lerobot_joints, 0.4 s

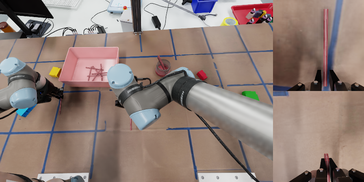R joints 122 -68 105 -127 -91 32, 414 44 76, 0 0 -100, 1 -100 0, 7. L joints -64 -111 -118 -40 90 -161, 515 477 13, 0 0 -100, -13 99 0, 15. Camera 221 -17 704, 41 4 -91, -2 -100 -5
{"right_j1.pos": 122.4, "right_j2.pos": -68.1, "right_j3.pos": 104.7, "right_j4.pos": -126.9, "right_j5.pos": -90.7, "right_j6.pos": 31.7, "right_grip.pos": 8, "left_j1.pos": -64.2, "left_j2.pos": -111.1, "left_j3.pos": -118.4, "left_j4.pos": -40.3, "left_j5.pos": 90.1, "left_j6.pos": -161.4, "left_grip.pos": 17}

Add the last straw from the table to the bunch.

{"right_j1.pos": 122.3, "right_j2.pos": -68.4, "right_j3.pos": 104.8, "right_j4.pos": -126.8, "right_j5.pos": -90.7, "right_j6.pos": 31.7, "right_grip.pos": 3, "left_j1.pos": -64.2, "left_j2.pos": -111.1, "left_j3.pos": -118.4, "left_j4.pos": -40.3, "left_j5.pos": 90.1, "left_j6.pos": -161.4, "left_grip.pos": 18}
